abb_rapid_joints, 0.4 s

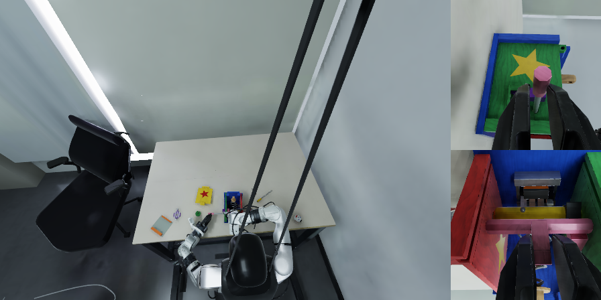R joints -109 -27 99 -9 -13 16 66, 300 13 93, 46 -4 -89, 9 100 0, 12. L joints -13 19 35 15 -97 71 -1, 311 149 69, 78 -63 -3, 4 -1 100, 11. Camera -77 75 1094, 65 -4 -76, -9 -100 -2
T_ROB_R: MoveAbsJ [-109.2,-26.9,99.3,-9.4,-13.2,16.3,66.4], vmax, fine, tool0;
T_ROB_R: g_MoveTo 11.9;
T_ROB_L: MoveAbsJ [-13.4,19.0,35.0,15.3,-96.5,70.9,-1.2], vmax, fine, tool0;
T_ROB_L: g_MoveTo 10.9;

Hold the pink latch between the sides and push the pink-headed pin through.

T_ROB_R: MoveAbsJ [-109.3,-26.9,99.3,-9.4,-13.2,16.3,66.4], vmax, fine, tool0;
T_ROB_R: g_MoveTo 10.4;
T_ROB_L: MoveAbsJ [-12.8,10.1,36.0,8.0,-95.1,70.9,4.4], vmax, fine, tool0;
T_ROB_L: g_MoveTo 8.9;
